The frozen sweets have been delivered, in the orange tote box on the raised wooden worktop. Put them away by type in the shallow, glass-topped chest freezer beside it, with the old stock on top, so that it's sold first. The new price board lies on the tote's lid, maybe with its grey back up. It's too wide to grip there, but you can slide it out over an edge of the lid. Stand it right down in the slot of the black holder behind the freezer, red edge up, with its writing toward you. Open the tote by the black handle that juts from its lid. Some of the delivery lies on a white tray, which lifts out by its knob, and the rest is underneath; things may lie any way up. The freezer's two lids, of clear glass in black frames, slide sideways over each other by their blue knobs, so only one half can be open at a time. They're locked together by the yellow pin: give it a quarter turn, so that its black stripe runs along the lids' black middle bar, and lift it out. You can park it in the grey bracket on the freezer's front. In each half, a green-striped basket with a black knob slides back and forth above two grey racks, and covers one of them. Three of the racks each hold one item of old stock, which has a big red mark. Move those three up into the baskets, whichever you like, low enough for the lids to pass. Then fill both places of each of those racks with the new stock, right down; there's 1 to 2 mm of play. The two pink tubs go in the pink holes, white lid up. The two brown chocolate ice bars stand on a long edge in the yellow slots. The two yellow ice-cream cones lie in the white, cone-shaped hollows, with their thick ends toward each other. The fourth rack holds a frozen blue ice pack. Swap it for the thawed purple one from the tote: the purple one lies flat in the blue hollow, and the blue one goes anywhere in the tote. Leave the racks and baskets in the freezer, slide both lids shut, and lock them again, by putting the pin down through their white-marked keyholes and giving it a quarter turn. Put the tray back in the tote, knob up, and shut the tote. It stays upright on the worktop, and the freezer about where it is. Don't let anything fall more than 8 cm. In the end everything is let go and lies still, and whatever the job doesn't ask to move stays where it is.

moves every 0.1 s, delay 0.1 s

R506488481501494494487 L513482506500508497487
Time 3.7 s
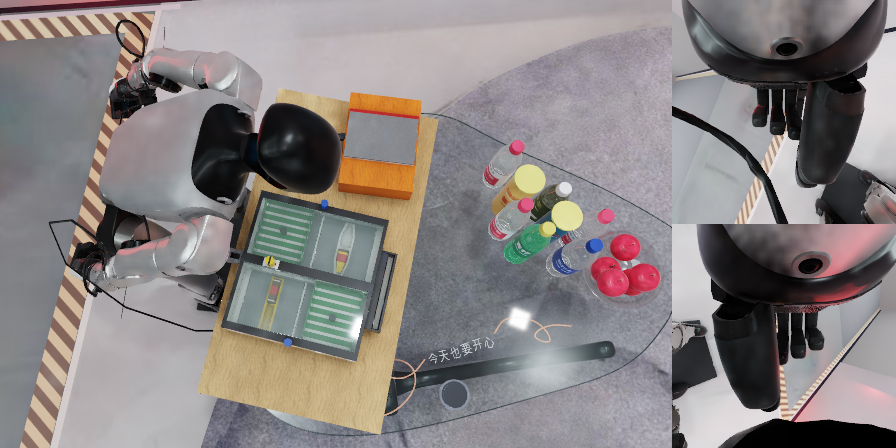C574 R368835337512544589440575471106e412749300 L381828403528578444543438435105e424735395

R513477462501488489487 L525464513500515493487
R526471456503484483484 L542457510498520489483
R536476457504483480489 L555464509497522486488
R531474456503483481484 L551460510498523488482
R529472456504484482489 L549459511499523488488
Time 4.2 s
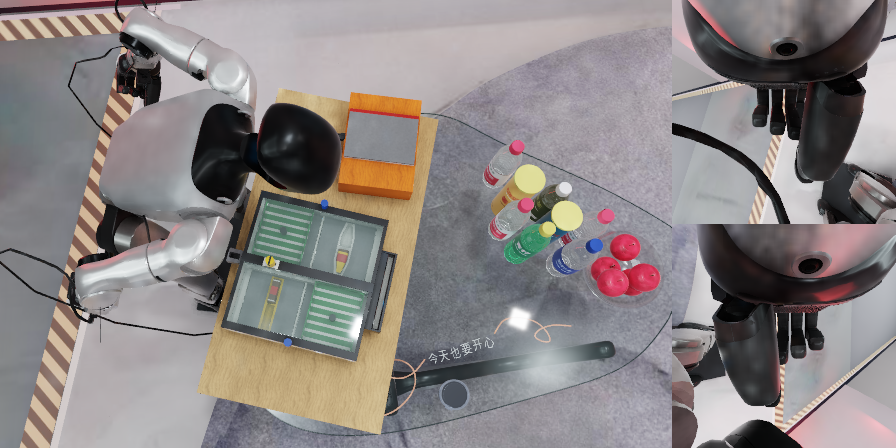C574 R372821316499543590462583460077e405731289 L391807411518577439519436426074e421712398

R528472453503483482485 L549459515500523487484
R531473453504483480489 L552462513499523485488
R529476460503484482486 L545472509499521487489
R527479466502486484491 L538481503499520488494
R524483473502488486500 L531488501500517490500
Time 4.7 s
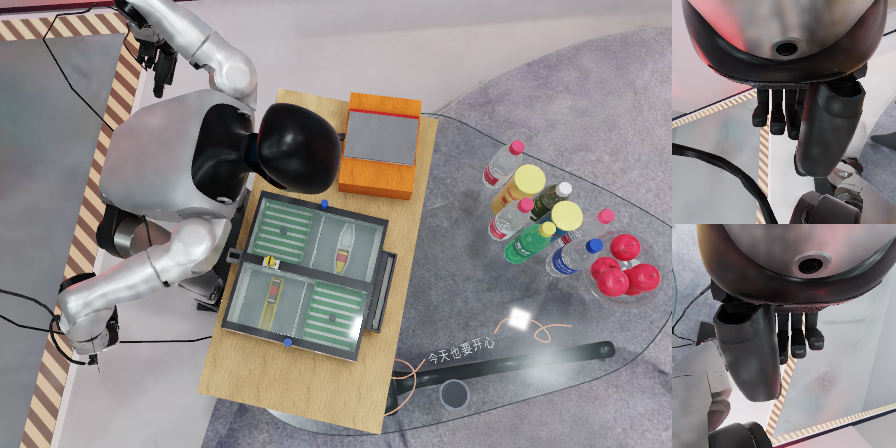C574 R380808295486542590491590457052e409716279 L407790416510575435487436424051e426693398

R526483475502487486496 L529489499500517490500
R528482475501486486495 L529490497501518490500
R526486481501488488500 L525493497501516491500
R532488484501487486500 L525496494501517491495
R534487484500485485500 L526496493501518490495
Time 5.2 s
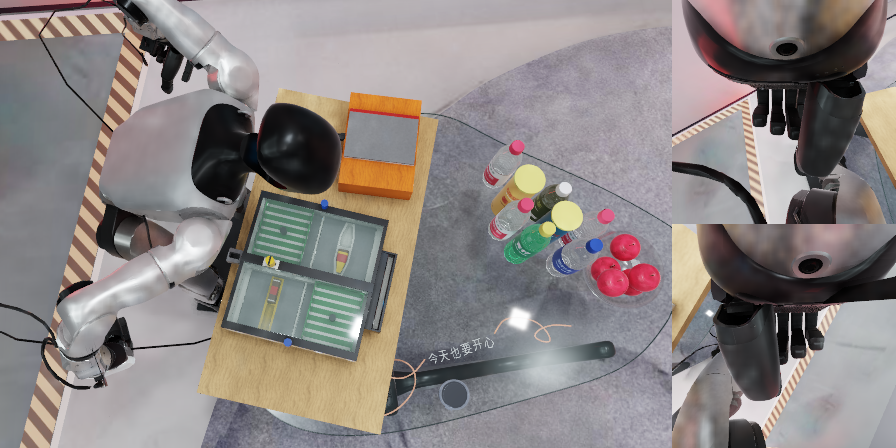C574 R389800285477544587513590458047e413708275 L415786415502575434463440429048e428688395

R528489488500488488500 L522497494501515492500
R533490489500487487500 L523498492500516491500
R537488489500485486500 L524499490501518490500
R531490492500488488500 L520499492501514491500
R534491491500487487500 L521500490501515491500
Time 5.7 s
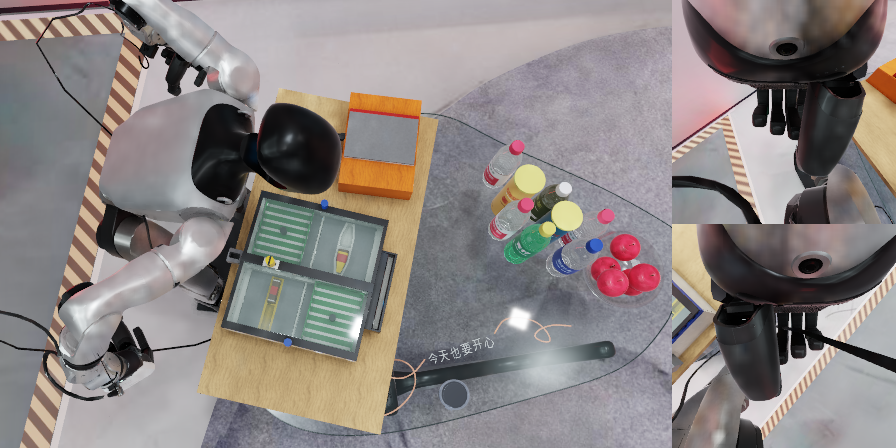C574 R399793280467549581534586462047e417701274 L422784411494577436442446440046e427686392

R537489489499485486500 L522500489501517490500
R530490491499487488500 L518500491501514492500
R536492492500486486500 L520501488500516492500
R539490491500485485500 L524501487501519490500
R544489490499482482500 L527502485502522488500
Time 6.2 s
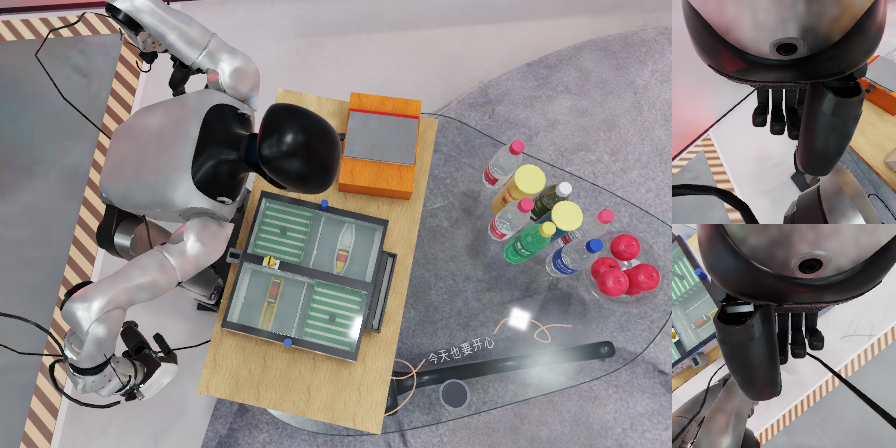C574 R410788275460555573553579469047e420696274 L427784407488579440425453453046e426687390

R547490491499481481500 L529502483502523487500
R546493493499481481500 L530502483501524487500
R544494495499481482500 L529501484501524488500
R544497497499481481500 L530501483501524487500
R545498498498480480500 L531500483502523487500
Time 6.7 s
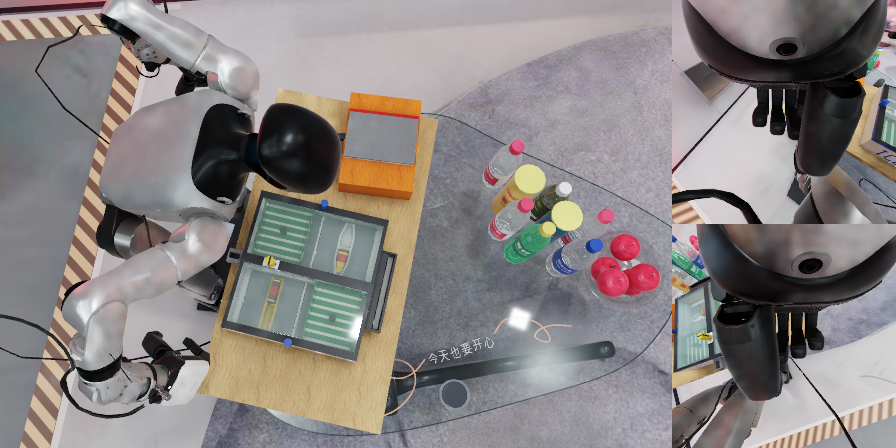C574 R425785272456566560575564485047e421695274 L436784400481583448408466480046e423688387

R545500499498481480500 L532500483502524487500
R545500499498481480500 L533500484502524487500
R545500500499481481500 L536501483502524487500
R545500501499480481500 L537500482502523487500
R545500500498481481500 L541500481502523486500
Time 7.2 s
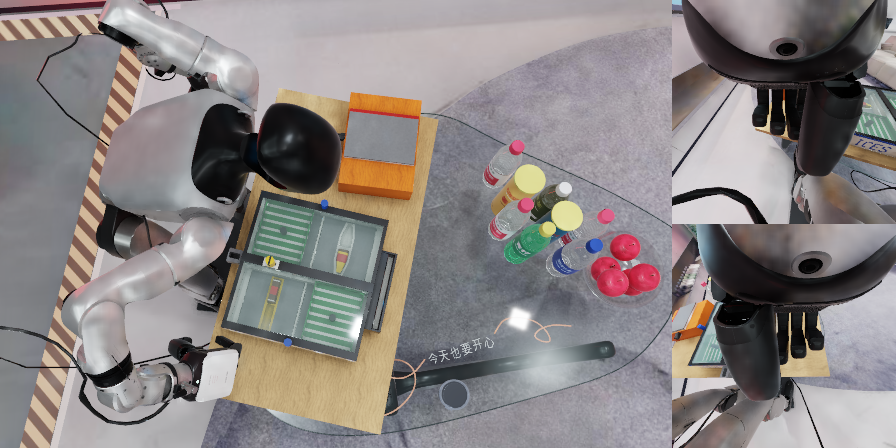C574 R441786272459578548590544507047e419700273 L445784393477588458403479511046e421691387

R545499500498481480500 L544499480501524486500
R542498500498482481500 L547499480501522487500
R540498500498483482500 L549499479502521488500
R534497500498487485500 L543499482501516490500
R532496500498488486500 L543498482501515490500
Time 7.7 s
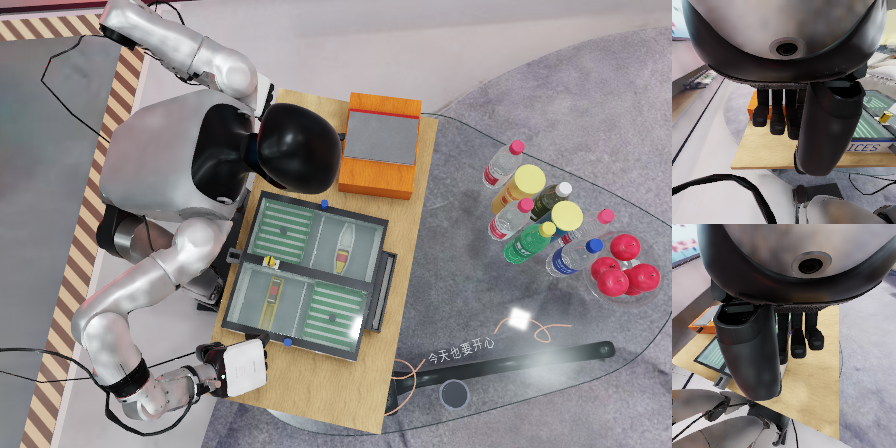C574 R454788272466587537593525528047e419708269 L460785385478592466408492538046e420695390

R533495501499488486500 L545497481500515491500
R535495501499487484500 L551497479501516490500
R528494501499491488500 L539495483500511492500
R527494500499491488500 L538494483500510491500
R531493501499489486500 L542494481499512491500
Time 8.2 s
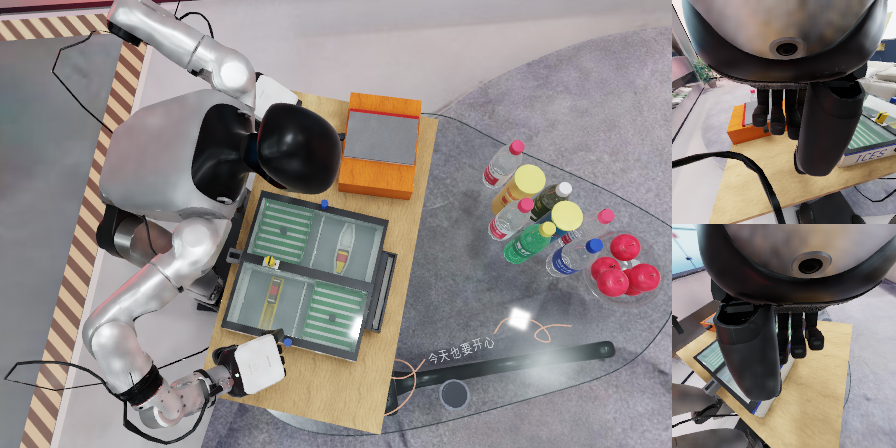C574 R461789271472591531591515539047e420713266 L473786380478594473415496553046e421702396

R536493501499487484500 L551494476499516489500
R527493502499491488500 L538493482499511492500
R526493502499491488500 L537491482499510492500
R531492503500490486500 L541491479499512491500
R533493502500488485500 L547491476499514489500
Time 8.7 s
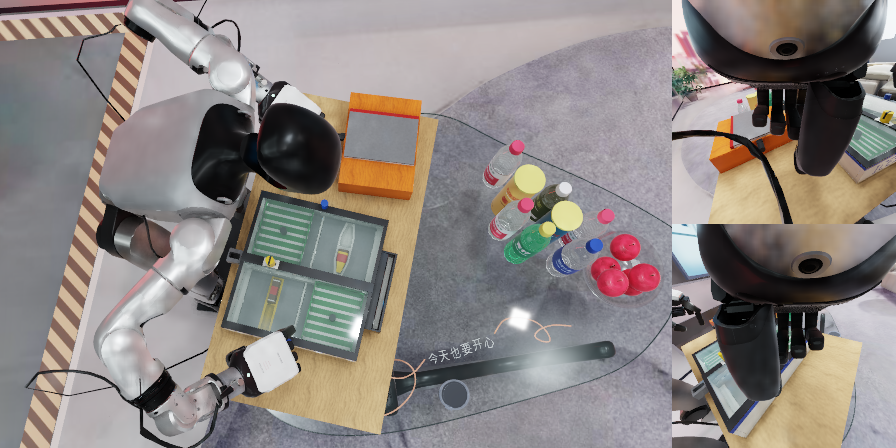C574 R469789271480594526586504551047e423718264 L487788374481596477427502568046e425711404

R526493502500491489500 L536490481499510491500
R523492503500492489500 L530490483499508493500
R524491504500493489500 L528490484499508493500
R525491503500493489500 L528489482498509493500
R522491503500493490500 L524489485498507493500e512518505
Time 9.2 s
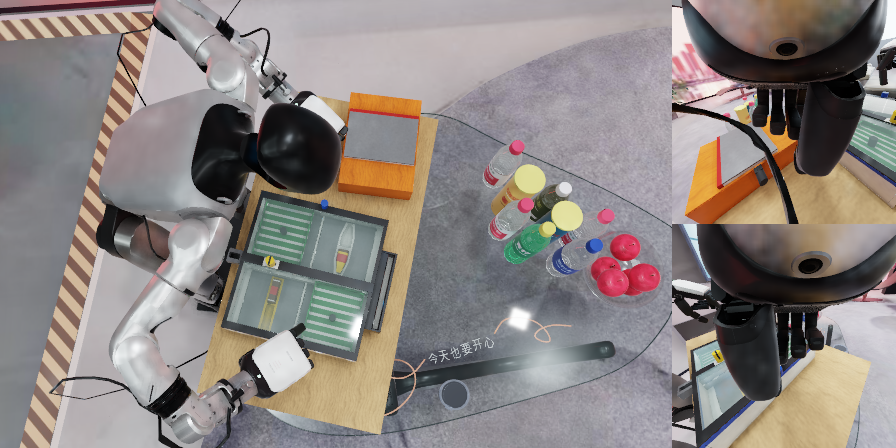C574 R475790270486596524580497560047e427723262 L497788370484597481436504577046e433721411

R521490503500494491500 L522488485498506493500e509517503
R519490503500495492500 L519488486498506494500
R520489504501496491500 L517488486498506494500
R521489504501496491500 L517487486498506494500
R521489504500495491500e507497497 L518487486498505493500
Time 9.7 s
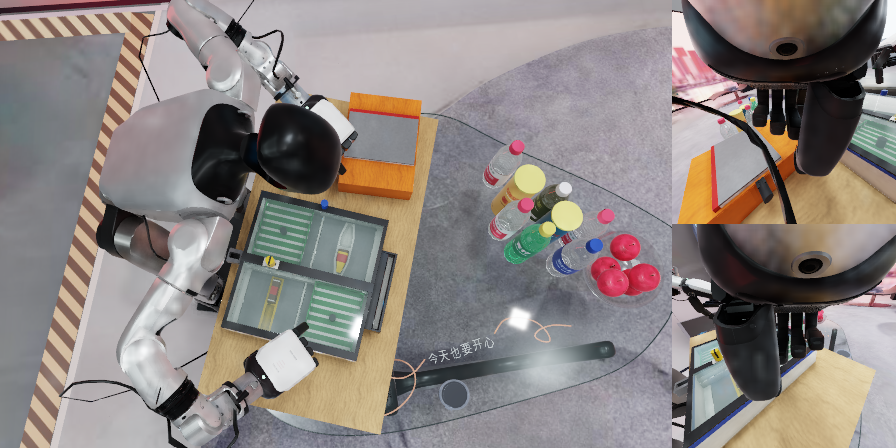C574 R477791270488597523577495563047e429724261 L502789368485597483440505580046e437725413

R520489504500495491500e507496497 L517487485497505494500
R520488504501496491500 L514487486497504494500
R519488504501498492500 L511487487497504495500
R517488504501498493500 L509486487497503495500
R518488504501498492500 L509486487497503495500
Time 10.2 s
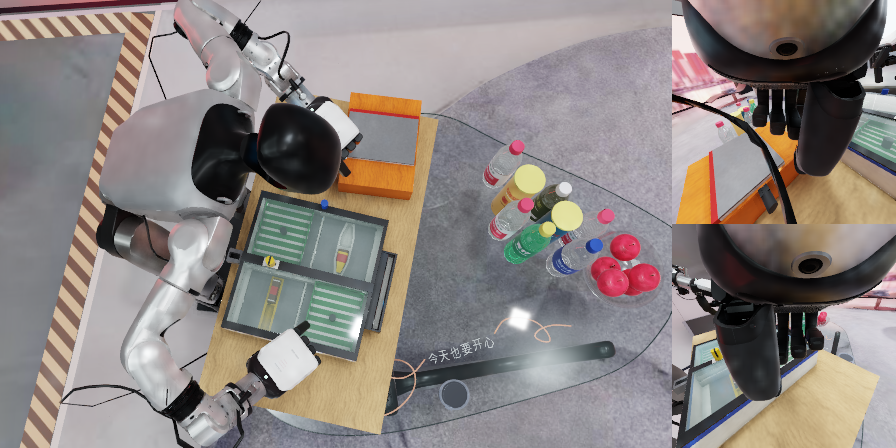C574 R477791270488597522575494566047e431723260 L503789368485597483441505581046e439727414

R519487504501498492500 L510485487497503494500
R514490504501499494500 L510485487497503494500
R508494503500499497500 L508488490498502495500
R505496502 L506492494499501497500
R503498500 L503496497
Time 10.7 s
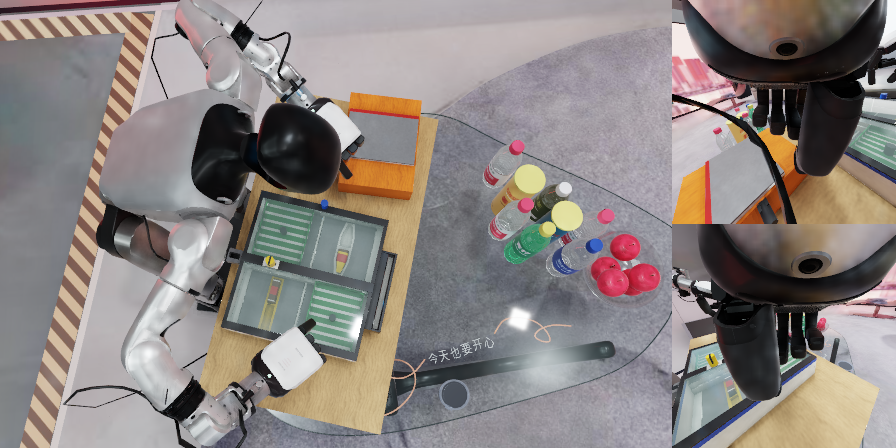C574 R481788271493597523574490566047e431724260 L505786365488598481444509582046e439727414

L502498500
hold
hold
hold
hold
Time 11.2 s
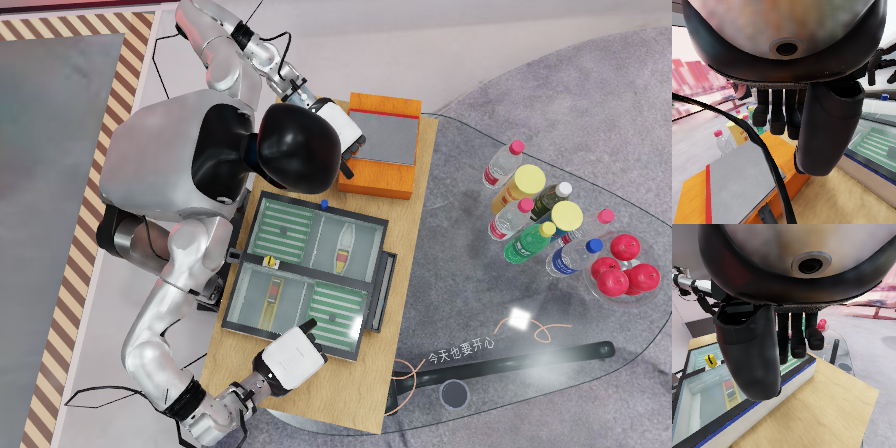C574 R482788271494597523574489567047e431724260 L506786365489598481444509582046e441729414

L513500506502495501493
L526501513505490503493
L531501515506488503500
L532501519507486505496
L532502520507485506495
L529503519506486506500
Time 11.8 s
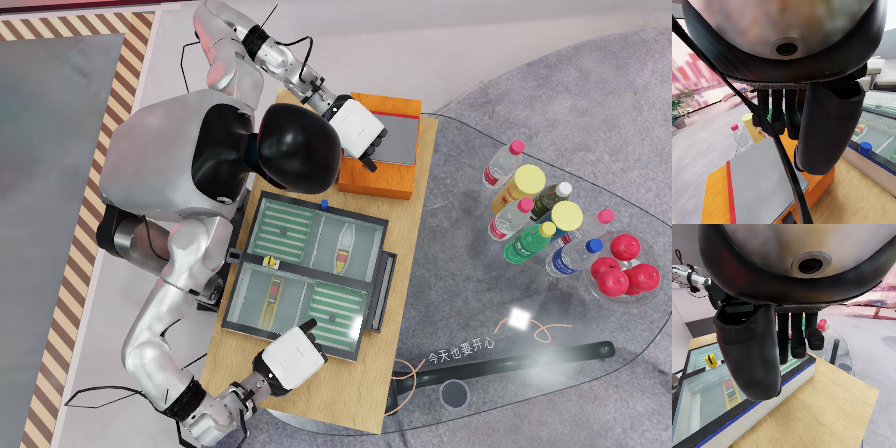C574 R482788271494597523574489567047e431723260 L520785370488598487431501573035e449734415

L529503521506485506500
L532502523507484506500
L529501520506485505500
L530500522506484506500
L532499524505483507500
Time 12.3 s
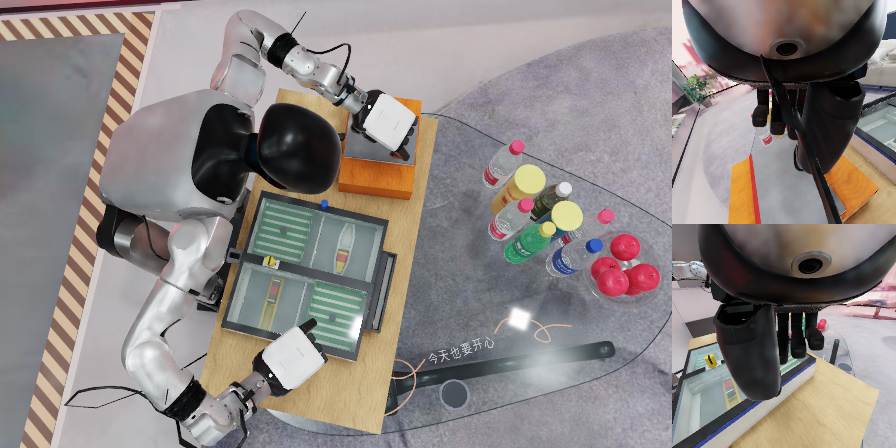C574 R482788271494597523574489567047e431723260 L533785376481598490418490557035e464740413

L529497521505486506500
L527499522505485506500
L528497521505485506500
L531495521504485504500
L519498518504490503500
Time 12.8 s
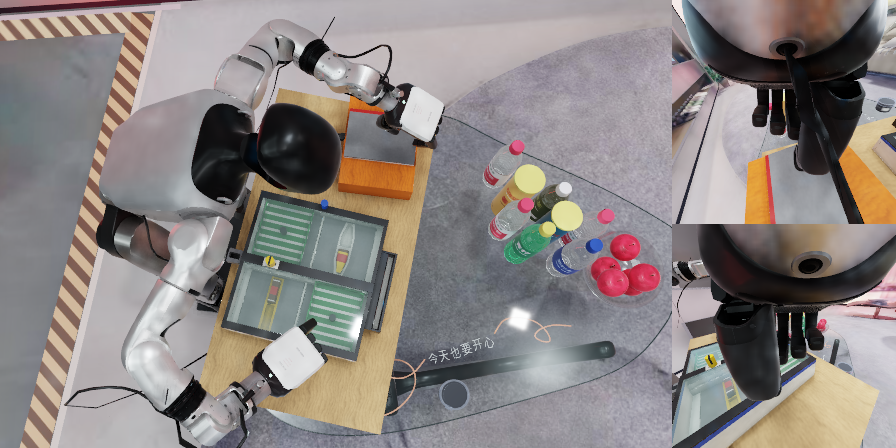C574 R482788271494597523574489567047e431723260 L545784382473596490410479539035e477741410

L512505514503493501500
L510507510503496499500
L513506509502496497500
L513504508502497496500
L513502507502498496500
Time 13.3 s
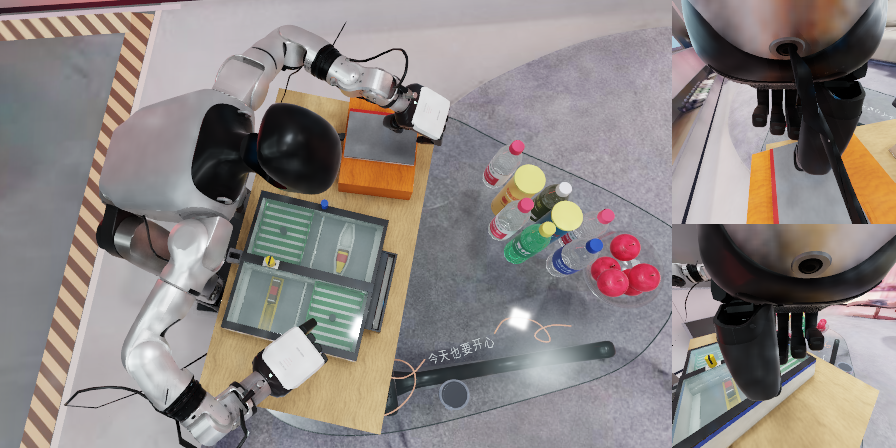C574 R482788271494597523574489567047e431723260 L546791384469594490410474534035e481742408

L513500506502498496500
L513500505502498496500
L512500505502498496500
L512499506502498496500
L512496506502499496500
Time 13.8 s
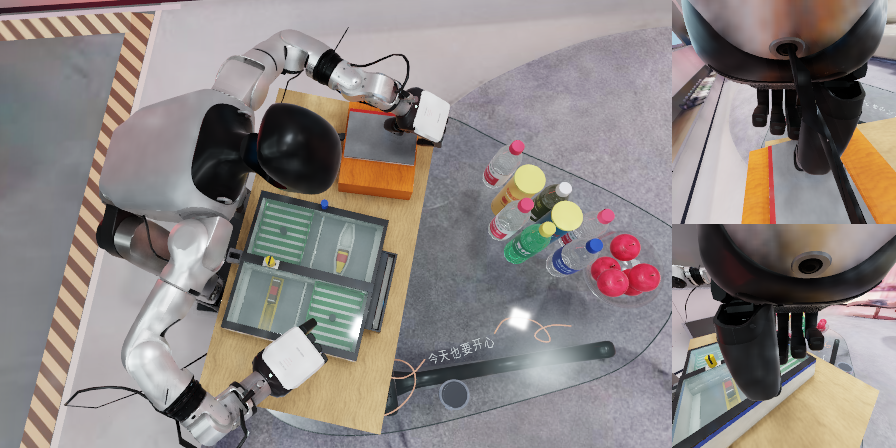C574 R482788271494597523574489567047e431723260 L547794385468594490409473532035e481744406

L512493505502499496500
L511492504502499496500
L511492504501499496500
L510492504501499496500
L510492504501499496500
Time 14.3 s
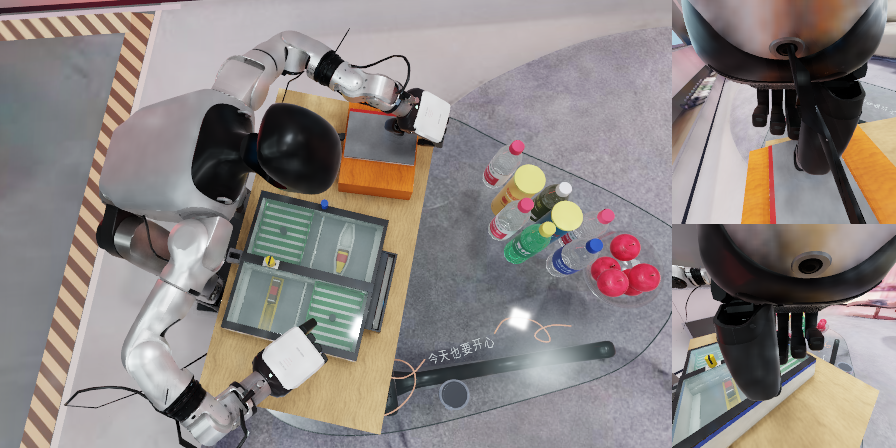C574 R482788271494597523574489567046e431723260 L547795385469595490409473532035e482744406

L509492504501499496500
L506494503
L504497502
L502498501
hold
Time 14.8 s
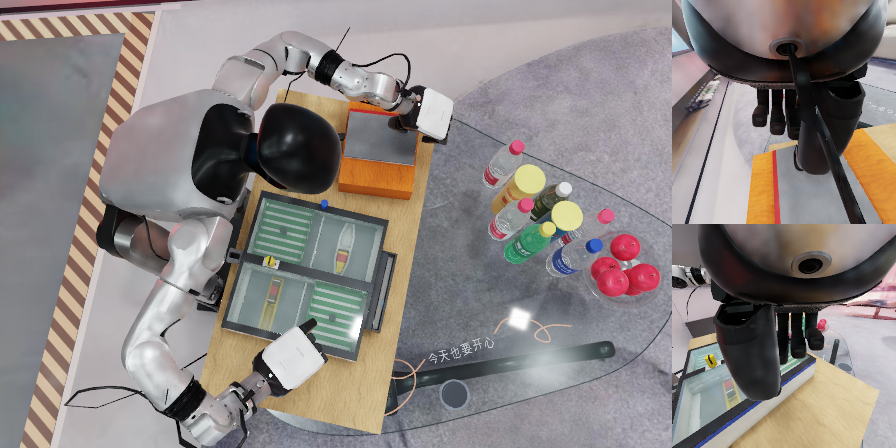C574 R482788271494597523574489567046e431723260 L549793386472596491408476531035e482744406

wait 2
L500506500
L501511500
L500517501
L498520500
L498514499
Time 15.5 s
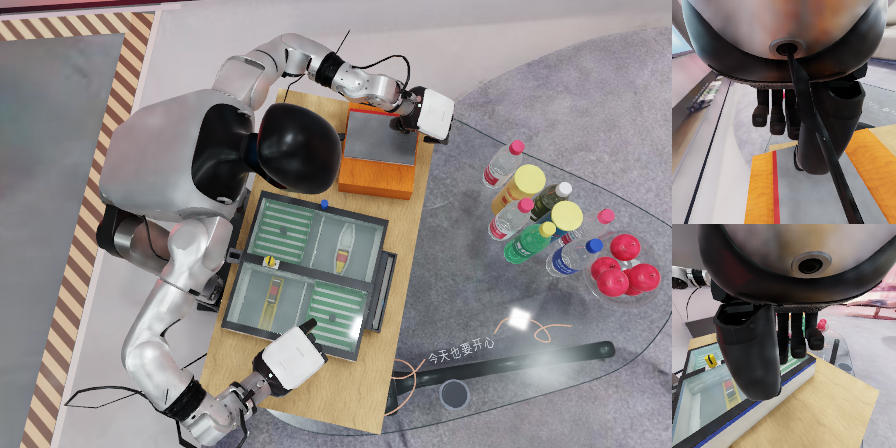C574 R482788271494597523574489567046e431723260 L550796386473596491407477530035e481745405

L497508499
L491504499
L484504499
L481502500
L483499501
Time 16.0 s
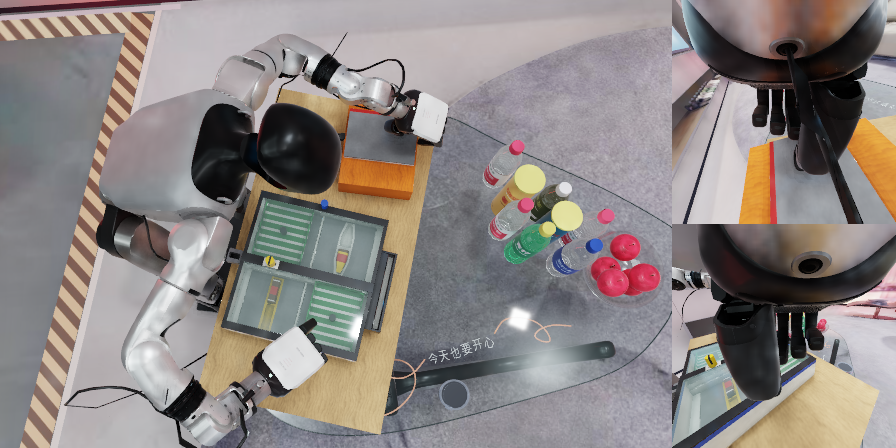C574 R482788271494597523574489567046e431723260 L546799387472596491408476531035e478746406

L483499501
L481500502
L480500502
L481500502
L486501501
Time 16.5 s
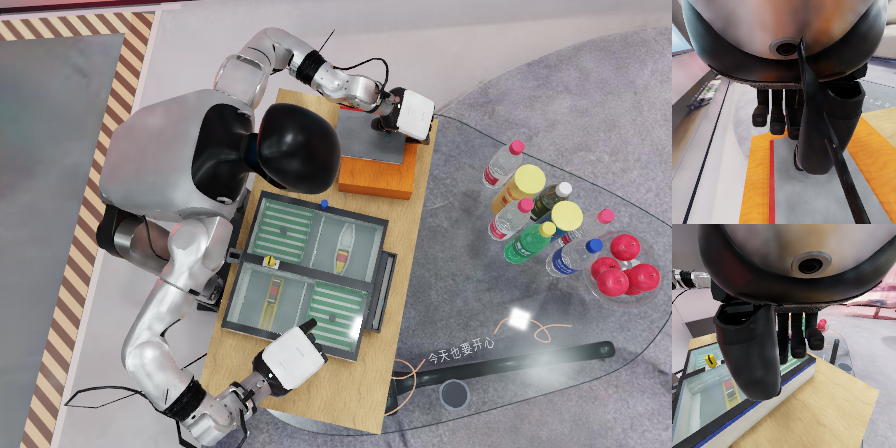C574 R482788271494597523574489567046e431723260 L539798388473596491408477531035e473745409

L493500500
L499484499
L502468500
L500474499
L498489498
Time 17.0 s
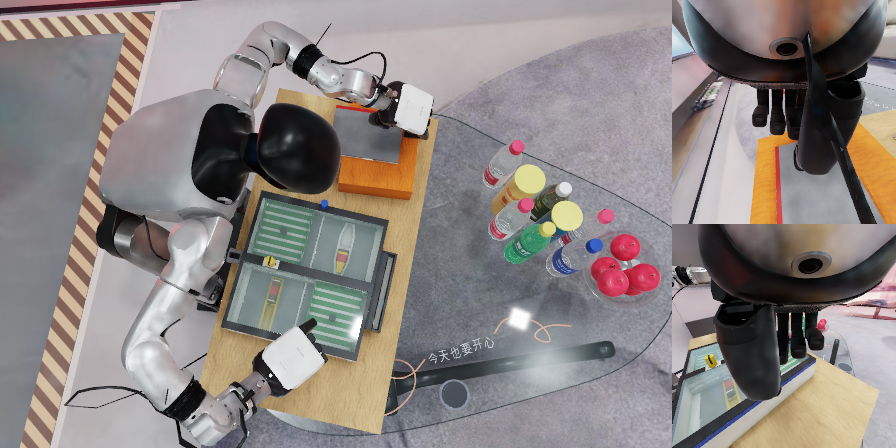C574 R482788271494597523574489567046e431723260 L540789388474596492408477531034e473743411

L496500499
L497501500
L497501500
L497502500
L498501500
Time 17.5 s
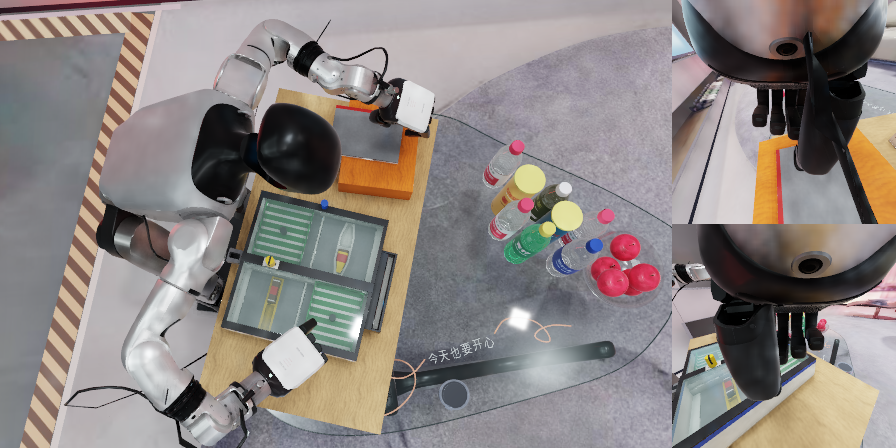C574 R482788271494597523574489567046e431723260 L539789388473596491408477531034e473742411

L498501500
L498501500
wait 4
L488501507503508501500
L477501513504516502500
L472498515504522501500
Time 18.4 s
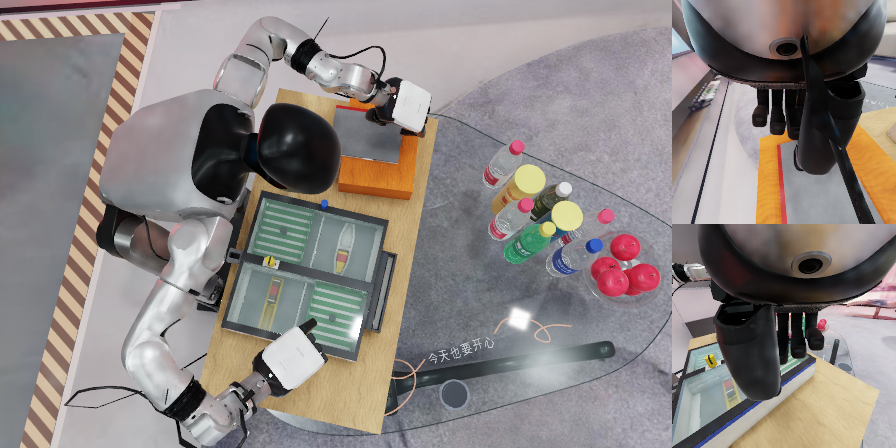C574 R482788271494597523574489567046e431723260 L533791392468595497411471536034e469738413

L475493511502523500500
L478491510502524498500
L479491510502524499500
L476493512502523500506
L474496515502522501506
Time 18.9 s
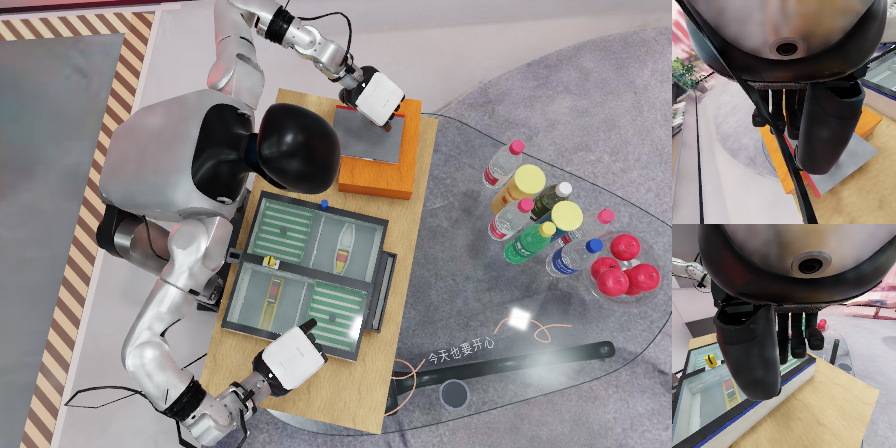C574 R482788271494597523574489567046e431723260 L519790398467593515430466562034e456726418

L472497516502522501500
L471498518503522501500
L468499518503521502506
L467499519503521503506
L467501517504520503506
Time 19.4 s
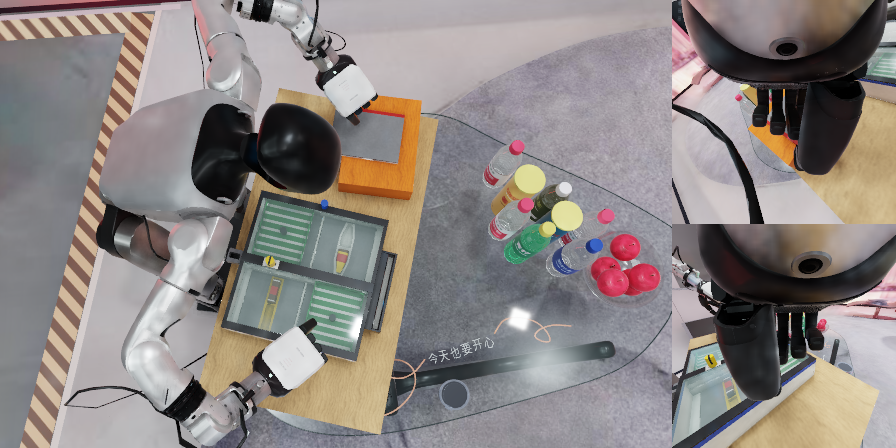C574 R482788271494597523574489567046e431723260 L506789405474591531456460581035e447719418

L468501515505520503505
L470503510506519504505
L472504505506519504505
L476506498507519503506
L478507494508518503505
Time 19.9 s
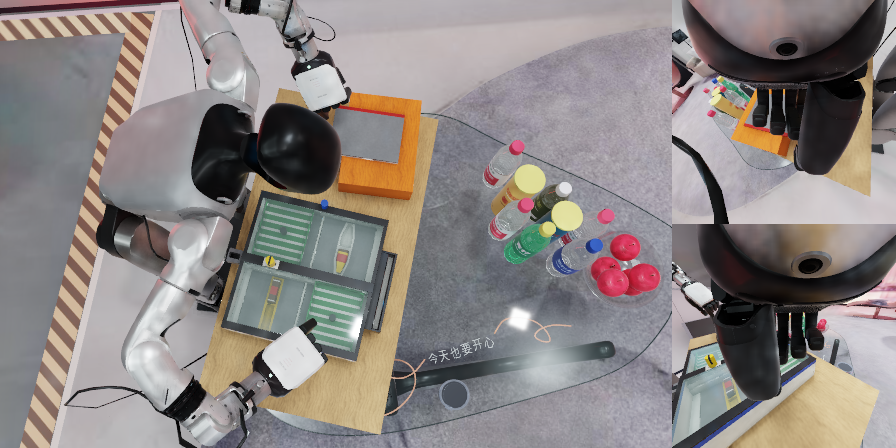C574 R482788271494597523574489567046e431723260 L496790408485586548485450585038e443716417

L483508486509518502505
L484510480509517503500
L488511475510516502500
L489512472510516502500
L490513468510516502500
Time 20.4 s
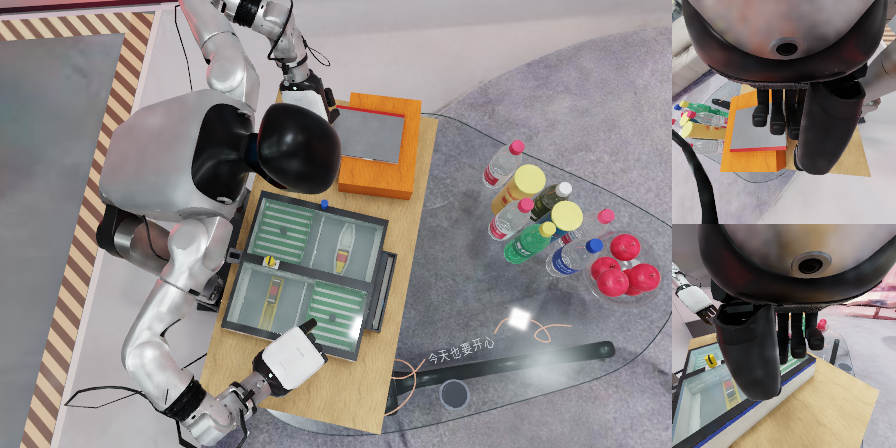C574 R482788271494597523574489567046e431723260 L494793399504576564509435576039e447717417

L489514467511516503500
L487515465511516504500
L482516466510515505500
L477518468511515507500
L475519469512515508500
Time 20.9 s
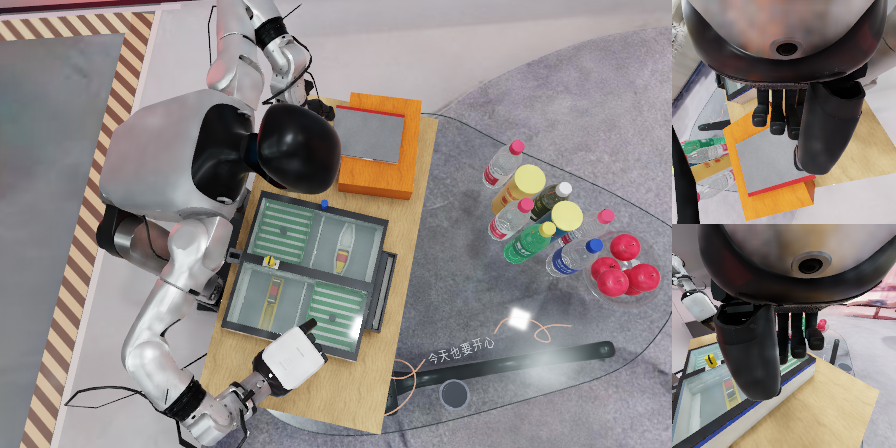C574 R482788271494597523574489567046e431723260 L499796383530562572522422558039e463728417

L472520472514516509500
L466522474516518511500
L470521477517520510500
L476518479516520508500
L479515487512515508500
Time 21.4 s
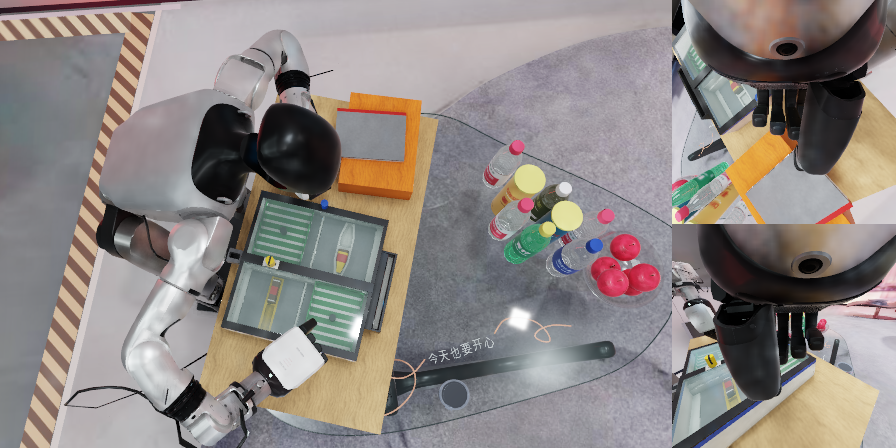C574 R482788271494597523574489567046e431723260 L496801368547549573534413537039e477746406

L488510502507509504500
L493507510503506502500e502491508
L498505509500505500500e501488512
L498504504498504500500
L495505502498503501500
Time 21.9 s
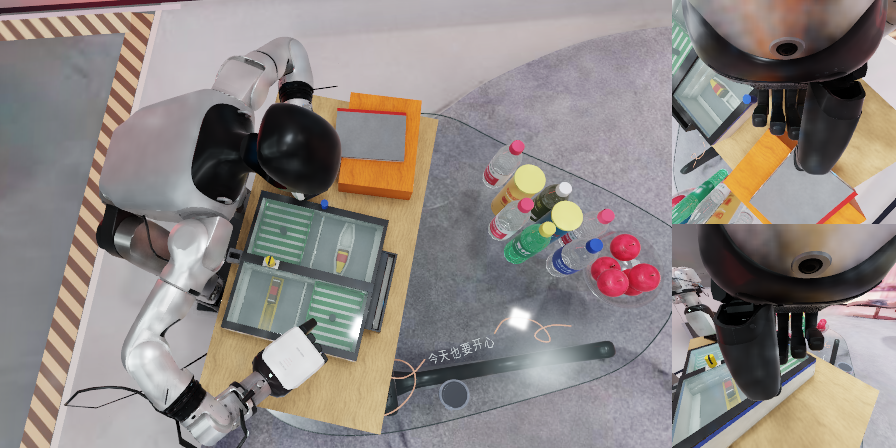C574 R482788271494597523574489567046e431723260 L497803372553544573535411528039e480747404

L497504502
L497504502499502501500
L496504503499502501500
L495504504
L494504501499502502500
